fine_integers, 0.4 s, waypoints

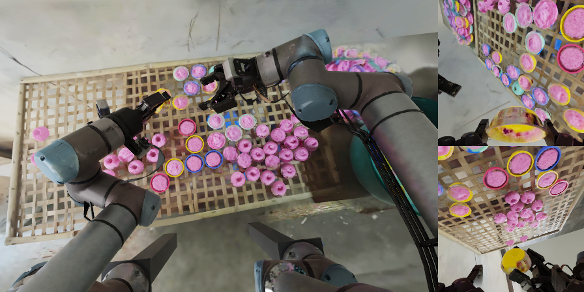R 540 0 277, -2 86 -50, -96 12 25, 85. L 546 119 236, 65 -54 -54, -14 61 -78, 69. Camera 262 -2 800, 24 -6 -97, -10 -99 4
54035,-3,27692,-13949,18398,10788,8549,54586,11859,23650,-5633,22787,-10333,6943

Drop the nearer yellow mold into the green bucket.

54045,3,27681,-13957,18383,10799,8601,54034,4185,24478,-7598,21805,-15282,2946
